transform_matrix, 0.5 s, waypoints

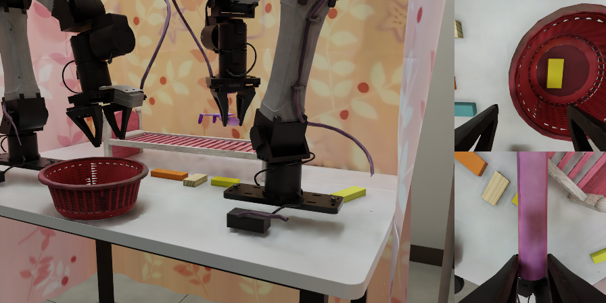R 130 -158 152, 4 1 -100, 62 -79 2, 27. L -33 34 126, 2 -21 -98, -100 -2 -2, 68. Camera -689 -517 269, 89 40 -20, 41 -91 1
right matrix: 0.786 0.616 0.043 0.130 0.617 -0.787 0.007 -0.158 0.039 0.021 -0.999 0.152; gripper: 0.027
left matrix: 0.013 -1.000 0.024 -0.033 -0.977 -0.018 -0.211 0.034 0.211 -0.021 -0.977 0.126; gripper: 0.068

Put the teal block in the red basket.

right matrix: 0.195 0.981 0.016 0.249 0.973 -0.195 0.125 -0.138 0.126 -0.009 -0.992 0.119; gripper: 0.000
left matrix: -0.015 -1.000 0.002 0.073 -0.980 0.015 -0.198 0.085 0.198 -0.005 -0.980 0.101; gripper: 0.077
